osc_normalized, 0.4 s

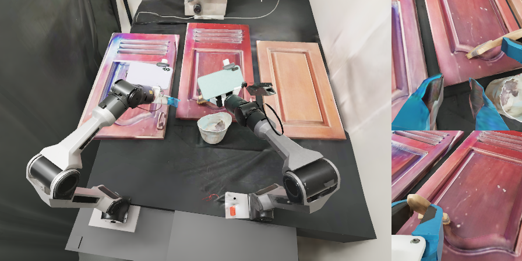R 421 -87 167, 78 30 -54, 36 -93 1, 25. L 375 53 169, 54 -34 -77, -31 -93 19, 29. Camera -160 -35 883, 48 0 -88, -1 -100 -1

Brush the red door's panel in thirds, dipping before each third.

[-0.088, -0.005, 0.004, -0.008, -0.012, 0.026, 1.00, 0.000, 0.000, 0.000, 0.000, 0.000, 0.000, 0.56]
